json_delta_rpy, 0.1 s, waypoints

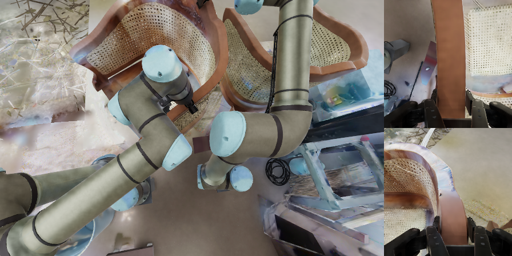R 726 -166 850, 45 29 -85, 54 -84 0, 46. L 333 -58 742, 12 -26 -96, 90 43 0, 45. Camera 79 7 1313, 25 -10 -96, -14 -99 7

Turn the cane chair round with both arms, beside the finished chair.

{"right": {"position": {"x": 0.1, "y": -0.2, "z": 0.1}, "rotation": {"roll": 0.2, "pitch": 0.3, "yaw": -0.3}, "grip": 0.48}, "left": {"position": {"x": 0.0, "y": 0.1, "z": -0.3}, "rotation": {"roll": 0.2, "pitch": -0.1, "yaw": -0.6}, "grip": 0.48}}
